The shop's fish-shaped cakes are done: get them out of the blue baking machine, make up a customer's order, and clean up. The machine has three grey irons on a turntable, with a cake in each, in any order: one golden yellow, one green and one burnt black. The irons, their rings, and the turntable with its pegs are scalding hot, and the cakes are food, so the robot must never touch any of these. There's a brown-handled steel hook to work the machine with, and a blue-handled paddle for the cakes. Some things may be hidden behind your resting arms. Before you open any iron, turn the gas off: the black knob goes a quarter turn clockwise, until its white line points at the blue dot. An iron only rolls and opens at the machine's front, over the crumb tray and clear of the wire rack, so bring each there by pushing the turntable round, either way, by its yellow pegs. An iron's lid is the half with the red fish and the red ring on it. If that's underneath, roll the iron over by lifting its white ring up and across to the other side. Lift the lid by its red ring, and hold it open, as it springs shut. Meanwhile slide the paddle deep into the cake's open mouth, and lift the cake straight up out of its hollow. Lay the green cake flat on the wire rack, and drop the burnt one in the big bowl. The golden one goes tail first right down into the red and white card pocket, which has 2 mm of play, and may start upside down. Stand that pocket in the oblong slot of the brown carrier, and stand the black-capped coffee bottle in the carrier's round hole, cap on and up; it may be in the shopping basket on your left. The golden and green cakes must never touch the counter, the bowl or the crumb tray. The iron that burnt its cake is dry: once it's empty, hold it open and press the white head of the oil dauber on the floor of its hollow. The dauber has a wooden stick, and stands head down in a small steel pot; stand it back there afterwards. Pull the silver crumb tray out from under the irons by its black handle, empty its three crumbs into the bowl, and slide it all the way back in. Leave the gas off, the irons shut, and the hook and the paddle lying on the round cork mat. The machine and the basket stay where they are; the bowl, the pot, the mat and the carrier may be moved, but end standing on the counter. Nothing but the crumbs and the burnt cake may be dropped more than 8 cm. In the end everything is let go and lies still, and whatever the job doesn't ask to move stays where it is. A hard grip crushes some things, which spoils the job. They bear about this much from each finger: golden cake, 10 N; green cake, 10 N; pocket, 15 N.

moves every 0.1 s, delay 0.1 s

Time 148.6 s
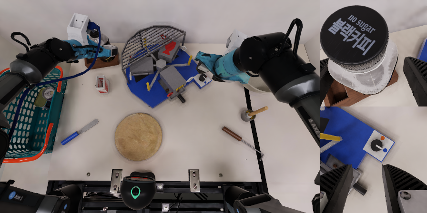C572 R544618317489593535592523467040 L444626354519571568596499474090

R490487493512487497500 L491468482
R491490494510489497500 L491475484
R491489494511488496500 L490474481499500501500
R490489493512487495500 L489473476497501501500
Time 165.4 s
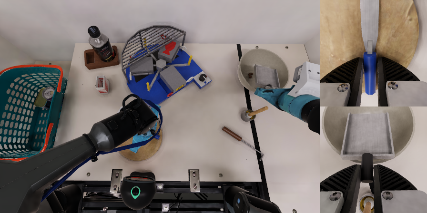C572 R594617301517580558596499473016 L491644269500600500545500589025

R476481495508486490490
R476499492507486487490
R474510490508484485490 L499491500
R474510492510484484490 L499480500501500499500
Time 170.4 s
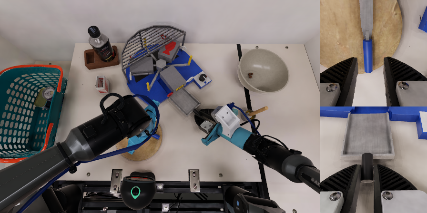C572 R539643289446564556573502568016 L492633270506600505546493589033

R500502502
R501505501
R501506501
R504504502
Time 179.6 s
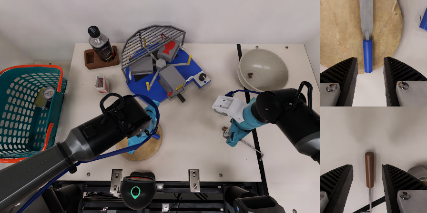C572 R565636273506600495558500582039 L492633270506600505546493589033

R504499496
R504499496
R504499496
R502499498
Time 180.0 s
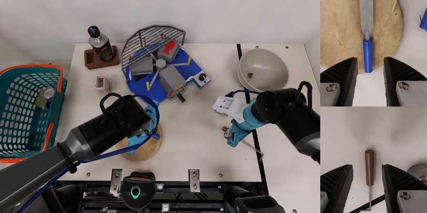C572 R565636272507600494557500582039 L492633270506600505546493589033

hold
hold
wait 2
R502512500499502500500
R503523500499504500500
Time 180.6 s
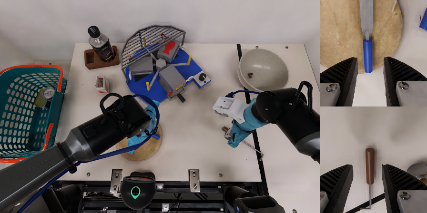C572 R566636272508599493557501582039 L492633270506600505546493589033

R503531500499505500500
R503532501500505500500
R502526502501504500500
R501520502501503500500
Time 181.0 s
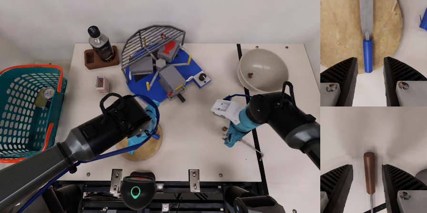C572 R567644271508599491560503580039 L492633270506600505546493589033

R500513501
R500507500
R500504499
R500503499
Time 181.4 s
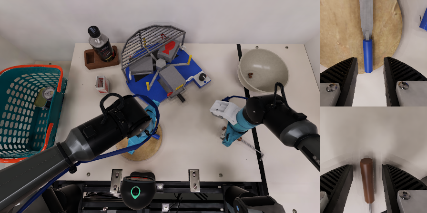C572 R567647271508599491561502579039 L492633270506600505546493589033

R500503499501501501461
R500503499501501501461
R500503499501501500476
R499502500500501500485
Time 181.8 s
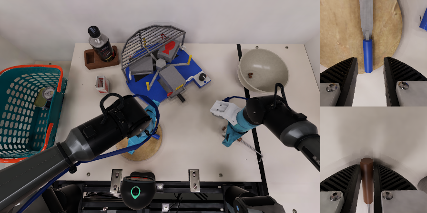C572 R567648271508599491561502579016 L492633270506600505546493589033

R499502500500500500485
R499502500500500500485
R499489499
R499476499
R495462500506497500490
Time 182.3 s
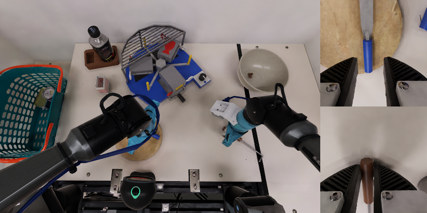C572 R568647271508599491562502579016 L492633270506600505546493589033

R492453501511494499490
R493465501509495499490
R491476501511493499490
R489483501515490498490
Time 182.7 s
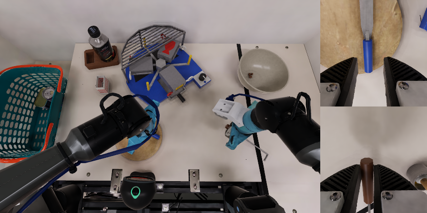C572 R566636272508600501558494581016 L492633270506600505546493589033

R486484501519488498490
R485484504521488499490
R484483505522488500490
R484483505523488501490
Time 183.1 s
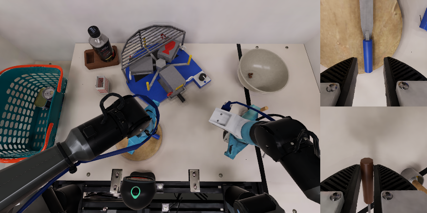C572 R561633271509598520547478585016 L492633270506600505546493589033

R484483505523488502490
R483483505523487502490
R482482505523488504490
R481481505522490506490
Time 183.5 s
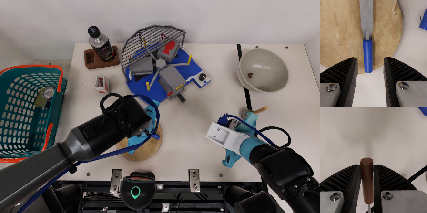C572 R556629271503590544536458584016 L492633270506600505546493589033

R481480505522490508490 L502493503502502494500
R480479505522489508490 L504486506504505487500
R478478504522489508490 L506480508505507482500
R477477504522489509490 L509477510506507479500
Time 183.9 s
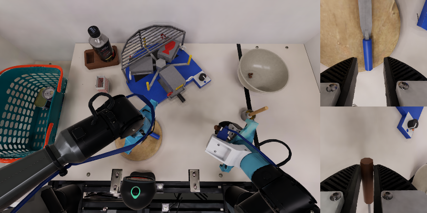C572 R551625272491578562530443576016 L491630270513599506548488587033

R476475504521489510490 L510477510506508479500
R474474503520489511490 L510477510506508479500
R472472502519488512490 L510476510506508479500
R469470501518488513490 L510476510506508479500
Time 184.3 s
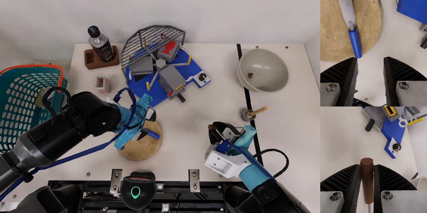C572 R544620272476562575528430566016 L493623273536593509551472582033

R466467501517486513490 L510475510506507479505
R463465500517485513490 L510475510507507479505
R461463500517484513490 L510475509507507479500
R460462499517484513490 L509475509506507480500
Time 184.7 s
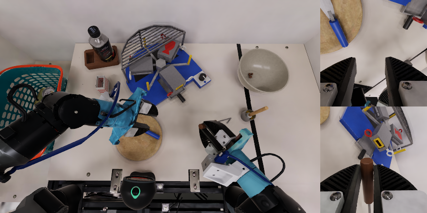C572 R533612273456543579528423558016 L496615275557582510549457576038

R469470500513488510490 L507481508505505485500
R469471500511488510490 L507481507505505485500
R468471501508488511490 L507480504504506485500
R473474501507490510490 L506483502503506487500
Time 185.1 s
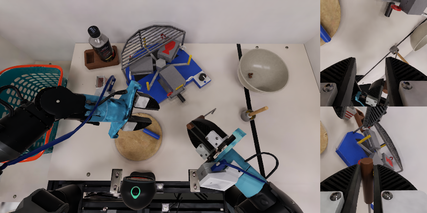C572 R522604272440527575528419552016 L497609279571569512544444570038

R471470500505487512490 L506481503503507485500
R468466500504484513490 L507479503504507483500
R464463499502481515490 L508477504504508480500
R462463496501478515490 L509477505504509479500
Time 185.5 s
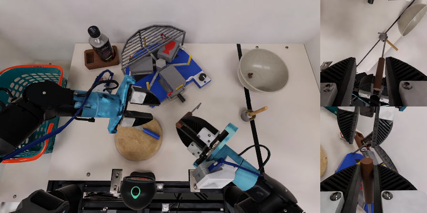C572 R513598272427518566530422554016 L499602280582556510538433564038

R475471498501485511490 L507485503502507486500
R487480499502492507490 L504493501501504492500
R495489501502498503490 L503498500499502497500
R498491503 L502499500
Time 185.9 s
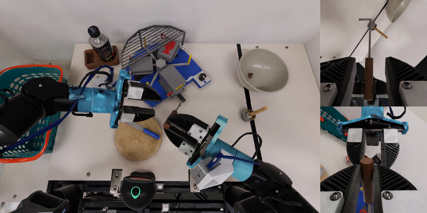C572 R505593270417510554529425560016 L500598282590544507532426559038

R499492504 L502500499
R499492504 L502500500
R499492503 L502499500
R499494502 L501499501
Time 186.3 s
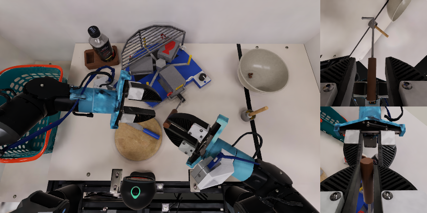C572 R505591271417509555530425559016 L500598281590543505532427560038

R500498501 L501498501
L501498501
hold
hold
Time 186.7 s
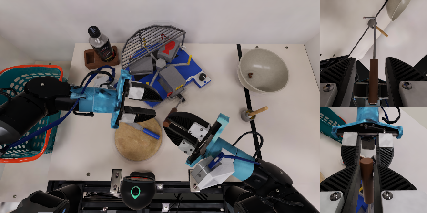C572 R505590271417508555531425558016 L500598281590543505531427560038

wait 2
L510500496
L518501494501500500500
L519501494
L518502496
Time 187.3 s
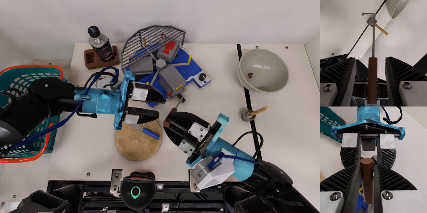C572 R505590271417508555531425558016 L504597280591542504532426560038

L515503497
L513503498
L511503499501499501500
L509503499
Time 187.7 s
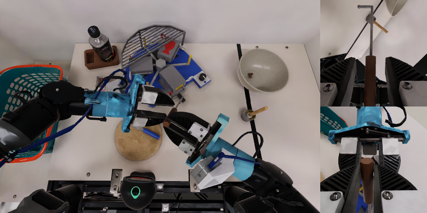C572 R505590271417508555531425558016 L509597278591542504532426559038

L508503500
L508503501
L509504501
L507504502
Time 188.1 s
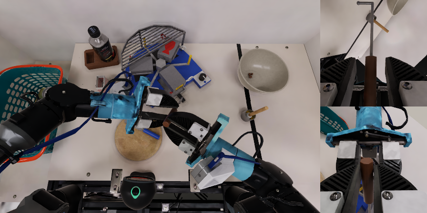C572 R505590271417508555531425558016 L512598277591542504532426559038

L504502502
L502501503
L501501503
L501501502
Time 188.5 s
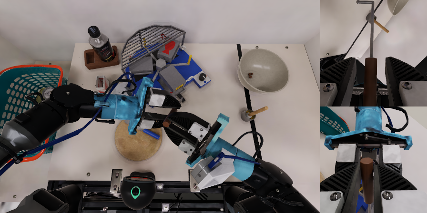C572 R505590271417508555531425558016 L513599277591542504532426560038

L501501502
L501501502
hold
hold
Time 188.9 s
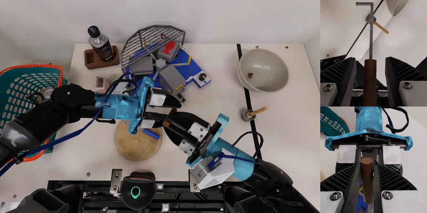C572 R505590271417508555531425558016 L513599277590543505532426559038

hold
hold
L500500500500500500463
L500500500500500500463
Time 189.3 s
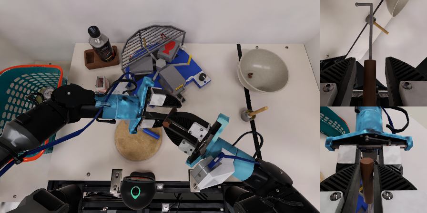C572 R505590271417508555531425558016 L513599277590543505532426559031

L500500500500500500477
L500500500500500500486
L500500500500500500486
L500500500500500500486
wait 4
R500500500499500500527
R500500500499500500527
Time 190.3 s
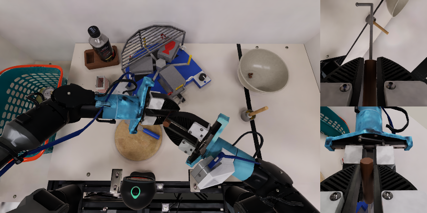C572 R505590271417508555531425558018 L513599278590543505532426559015

R500500501499500500521
hold
hold
hold
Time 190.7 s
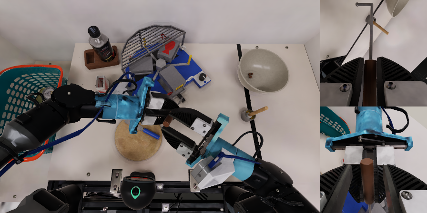C572 R505590271416508554531425559041 L513599278590543506532426559015

hold
R507501496 L490500505
R515501492 L481501511
R512501492 L476503508506504503490
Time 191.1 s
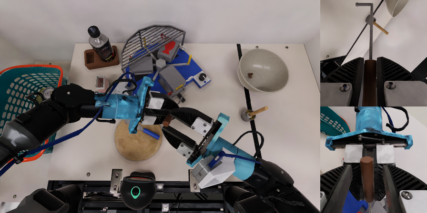C572 R506590272417509555531425559041 L512599278590543506531426559015

R505500491 L476506501513509507490
R501499494 L478508495517513509490
R501499496 L478507492518515510490
R501499496 L478505492519516510490
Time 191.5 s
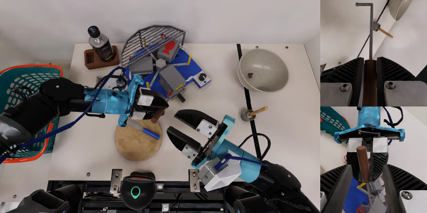C572 R508591270417510555530426559041 L505602281588548505540422547015

R501499496 L477504493520515510490
R495508498494502499500 L477504493520515510490
R488518500486503498500 L476504493520515510490
R485526503481506497500 L476505494520515510490
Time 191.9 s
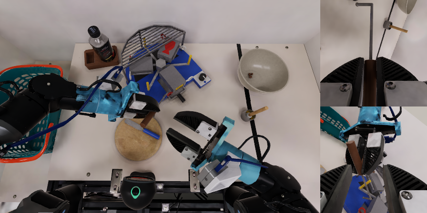C572 R507592269416511554530427562041 L498604279583556502555419523015

R487527506479508497500 L476505494520514510490
R487527508478509497500 L476505494520514510490
R486528508478508497500 L476505494519514510490
R485530508478508497500 L476506494519514510490
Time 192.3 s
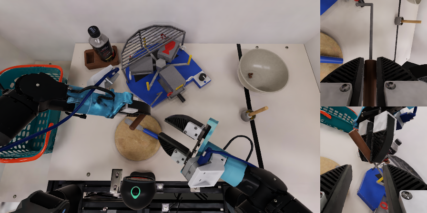C572 R502600269420525555533441574041 L492606278577564503564423496015

R484531506478507496500 L476508494518514510490
R484531505478507496500 L477508495518515511490
R484531504478506496500 L477509496518515511490
R483530504478506497500 L478509497517515511490
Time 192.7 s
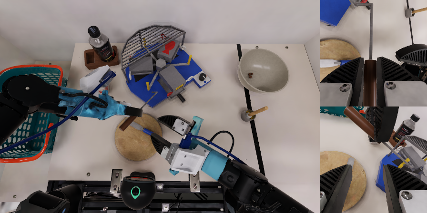C572 R497611270426542552537460584041 L485608278570571506569434471015

R483531503477506496500 L479509498517515511490
R483531502477506496500 L481509500517515511490
R483532501478505496500 L482509502517516511490
R483532501479505495500 L483509504517516511490
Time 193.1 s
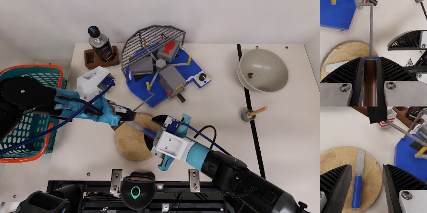C572 R492621271431556545543482589041 L480610278564577508568449447015

R483532501478505495500 L483509507517516510490
R489522501486503496500 L484508509517515510490
R495512500493501497500 L484507510518515510490
R499505501 L484507511518515511490
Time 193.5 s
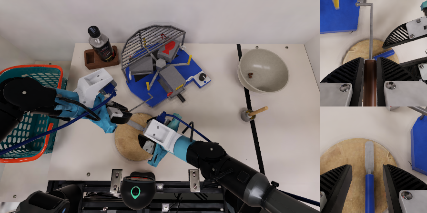C572 R487629271434567535547499588041 L476613280558581510560466427015

R499502502 L484507511518515511490
R499501502 L484507510518515511490
R498501502 L485507509517516511490
R499501502 L486507508516515510490
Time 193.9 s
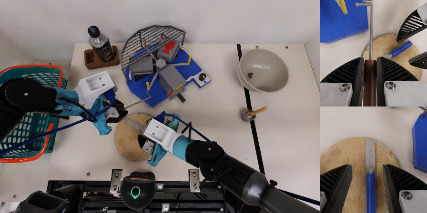C572 R487630271435567534547500588041 L472616283551584516548487413015

R500502502 L488506506514513509490
R501501501 L489505505512511508490
L489504505512510507490
L489504505511509507490
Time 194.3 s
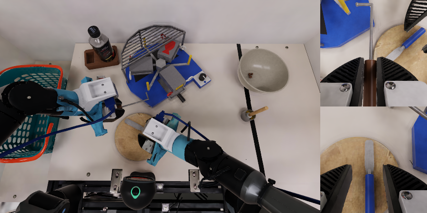C572 R487630272435568535547500588041 L469617286547586520535503406015

L489504505511509507490
L491504504509507506490
L493502502506504504490
L495501501504501502490
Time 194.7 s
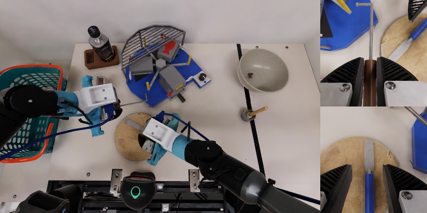C572 R487630272435568535547499588041 L467619287545586524524514404015

L496500500
L496500500
L496500499
L497500500
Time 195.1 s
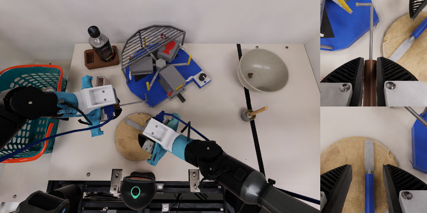C572 R487630272436568535547499588041 L466619287544586525524516404015

L497500500
hold
hold
hold
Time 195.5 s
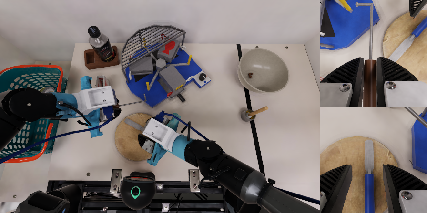C572 R487630272436568535547499588041 L466619287544586526523517404015

hold
R501512500498500497500
R503524499495500493500
R504531499494500492500
R504533498495500492500
R503526499497499495500
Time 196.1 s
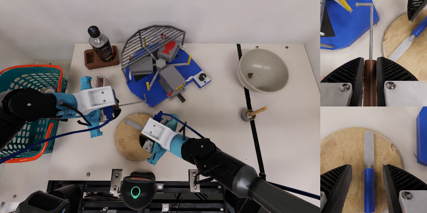C572 R488637271440573531546500589041 L466619287544586526523517404015

R502520500498500497500
R501512500
R500507499
R500504498 L501502500494499496490
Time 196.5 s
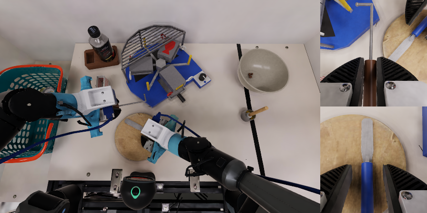C572 R488642271442576530546500589041 L466619287544586526523517404015

R500504498 L501503501488498492490
R500503498 L500503511486498490490
R500503498 L501501520487499490490
R500502498499500501460 L501499528492500493490
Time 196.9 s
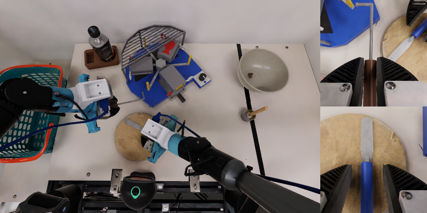C572 R488642271443576530546500589041 L464620290548586520528506404015

R500502498500500501460 L501499530495501495490
R500502498500500500473 L506499520497502497490
R501502499500500500486 L511500509497502498490
R502502499499500499486 L518500497497500498490
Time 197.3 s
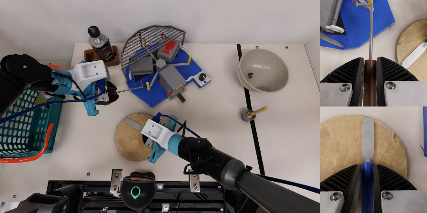C572 R488642271442575530546500589015 L463619300551584518530503404015

R502502499500500499486 L524500490497497498490
R501489499504501501490 L529501485498494498490
R501476500509501503490 L532500483499492498490
R508465500512502504490 L538499484499491498490
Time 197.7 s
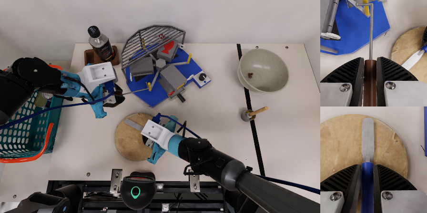C572 R488642271442575531546499589015 L469620297550585518533500406015

R513456501513503505490 L542498485499490498490
R513463501511502505490 L535498489499492498490
R523473499508503499490 L532498494500492498490
R532480497506505494490 L532498497500492498490
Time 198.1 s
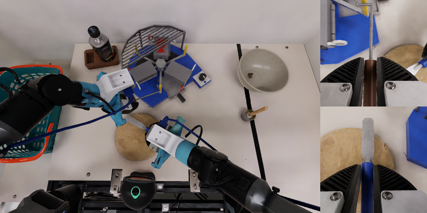C572 R492631270440569541548491587015 L480620292549584522543499410015

R538484496505506492490 L534497498501491498490
R541485495504506492490 L536497502501491498490
R542485495503506494490 L537497506501491498490
R543484494502506494490 L537497509501491498490
